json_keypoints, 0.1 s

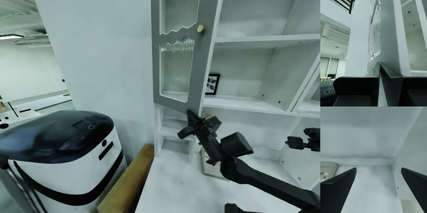R 354 -180 304, 79 1 -61, 1 -100 0, 86. L 149 449 526, 59 58 56, 69 -72 2, 0. Camera -260 478 718, 89 23 -39, 25 -97 1
{"right": {"points": [259.2, -180.2, 377.0, 354.0, -126.7, 304.0, 354.9, -232.4, 304.1]}, "left": {"points": [77.6, 379.6, 458.9, 155.6, 441.9, 526.2, 141.8, 456.3, 525.9]}}

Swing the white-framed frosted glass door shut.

{"right": {"points": [259.1, -180.2, 377.1, 354.0, -126.8, 304.2, 354.8, -232.4, 304.3]}, "left": {"points": [85.9, 372.8, 461.2, 167.9, 432.4, 526.3, 154.7, 447.4, 526.0]}}
